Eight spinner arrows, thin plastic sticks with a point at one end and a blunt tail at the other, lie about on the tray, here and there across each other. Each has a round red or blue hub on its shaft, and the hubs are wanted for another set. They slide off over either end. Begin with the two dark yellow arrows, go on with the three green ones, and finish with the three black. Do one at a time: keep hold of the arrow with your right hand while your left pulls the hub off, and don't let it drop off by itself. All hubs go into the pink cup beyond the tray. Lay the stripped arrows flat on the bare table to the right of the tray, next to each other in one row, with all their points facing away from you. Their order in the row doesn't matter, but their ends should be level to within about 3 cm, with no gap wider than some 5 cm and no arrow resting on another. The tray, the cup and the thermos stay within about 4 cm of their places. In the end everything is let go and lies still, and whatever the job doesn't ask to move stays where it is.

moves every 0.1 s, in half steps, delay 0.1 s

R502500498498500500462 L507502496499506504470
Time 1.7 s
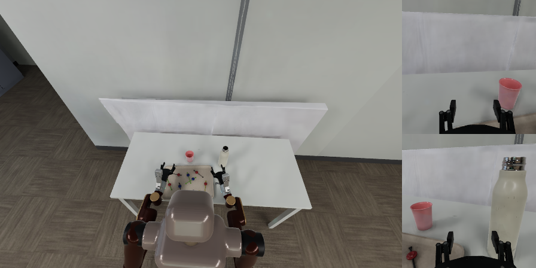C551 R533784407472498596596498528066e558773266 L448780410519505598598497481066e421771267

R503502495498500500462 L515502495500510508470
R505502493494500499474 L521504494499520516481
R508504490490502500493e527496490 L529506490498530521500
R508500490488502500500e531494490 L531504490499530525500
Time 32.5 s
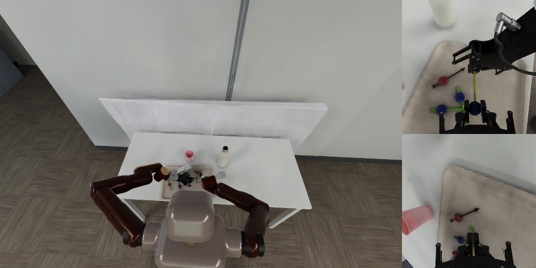C551 R505794391484584551525554419003e585748322 L486791384566572520529499404019e383709331

R512502498499490496498 L458496515500494500490
R524502495499480494498 L472490542498488500490e496504493
R538498494500472492498 L490486563498482502490
R544496495502468489498 L502486571497478505490
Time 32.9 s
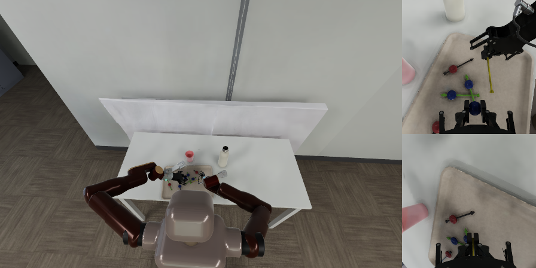C551 R509795389481586548538551423003e589747320 L479789391564573524537498407019e380708328

R533494499501480494498 L507492544499486504490
R536494499501480494498 L506490548499482504490
R549496492502468491498 L507490562493470506490
R542496497503480493498e530496469 L508490547497480505490
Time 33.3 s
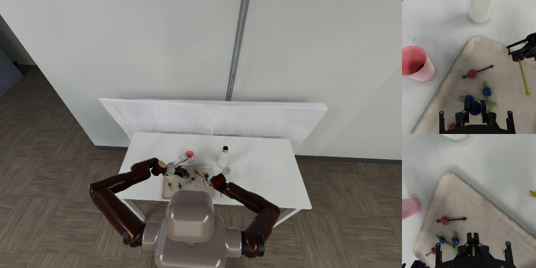C551 R518796387478587544556548432003e597743316 L480787402556576532553497415019e384709333

R542496495501480494498e526498468 L507490545497480505490
R546500486499468494498 L504492560495470505490e530518528
R544498495501480494498 L509490545499480504490e522518520
R544498495501480494498 L507494544495478503490
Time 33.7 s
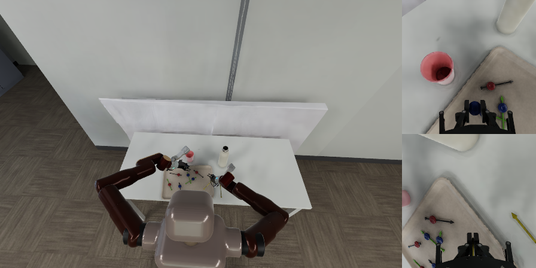C551 R527796386476588540568545442003e605740310 L481785412548579539565497424019e390710339

R549498490500468492498e528484470 L506492560493470506490
R544498497503480493498e519494474 L508490547497480505490
R540502496501480494498 L507492545497478505490
R547506488500468490498 L505494562495468507490
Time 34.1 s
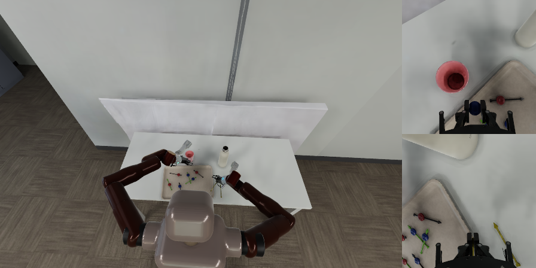C551 R535797383473590535580541457003e609737305 L482784422537582543579497438019e397711344

R538502498501482494498 L509494543497480505490
R531504500501480494498 L504500538497480505490
R530508496500468492498 L501504545495470505490
R529504500500480492498e503500493 L508502531496480503490e538518517
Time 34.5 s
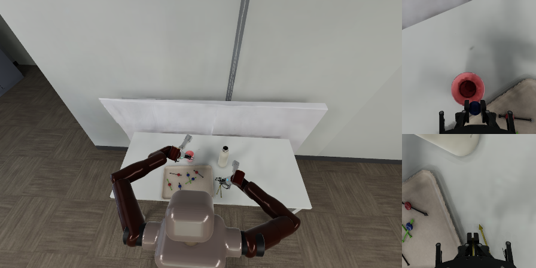C551 R543799382472591529590536474003e612734303 L483783431526585546589498454019e405713349

R520506500501480494498e500504498 L503510526496484503490e533520514
R514512497501472494498 L501518526495482505490
R516510499501480494498 L506514519496488503490
R509508502501482494498 L502514512500492500490
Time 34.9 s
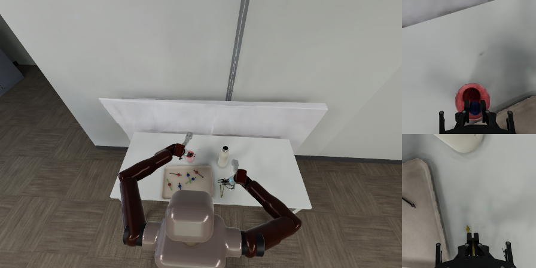C551 R547801381472593525594531488003e612733303 L484784436519586546593499463019e412715352

R507510503501480494498 L498518509500492502490
R502510502499480496498 L501522504498494502490
R500504502500490498498 L501514504
R499504504 L498514500
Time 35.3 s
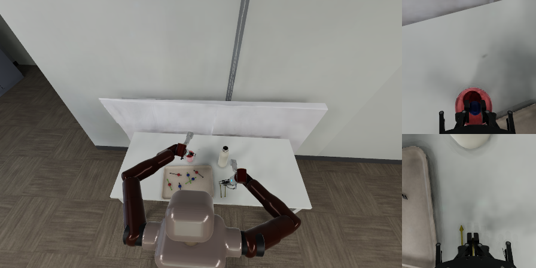C551 R548803381473594521596528499003e612733304 L484787437517587547594500467019e415716353

R496508503 L500516500
R496512501500498500498 L502520498
R496512499 L500520498
R496506501 L500514498
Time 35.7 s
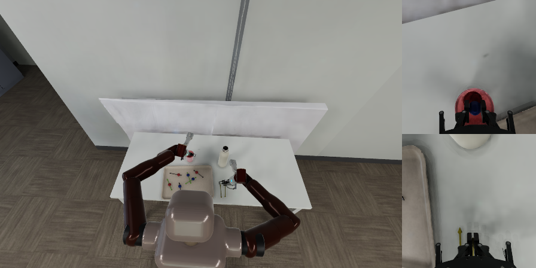C551 R548805381474594522596527500003e611734304 L484789438517587547595500467019e415717353

L500508500
L500504500
L500504500
L500504498
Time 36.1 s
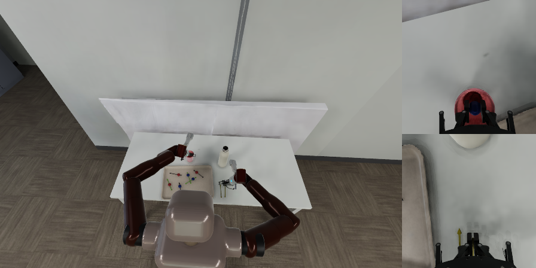C551 R548805381474594522596527500003e611734305 L484790438516587547595500467019e415718353

L500504498
hold
hold
hold
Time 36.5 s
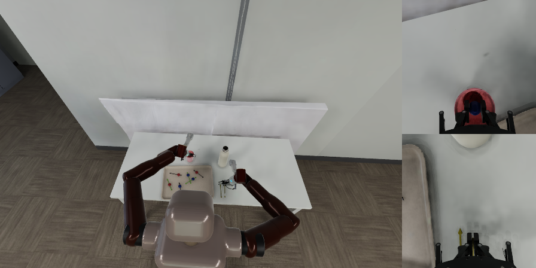C551 R548805381473594521596527500003e611734305 L484790437516587547595500467019e415718353

hold
R500500500500500500514 L500500500500500500514
R500500500500500500510 L500500500500500500508
R500500500500500500507 L500500500500500500505
hold
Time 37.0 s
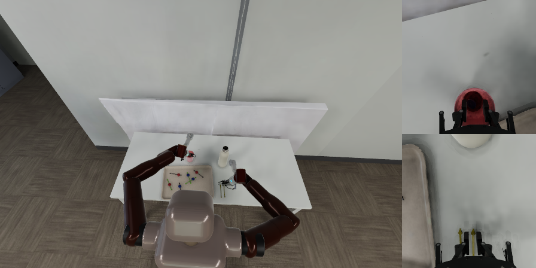C551 R548805381473594521596527500013e611734305 L484790437516587547595500467028e415718353

hold
hold
R500480500 L500474500
R500460500 L500450500
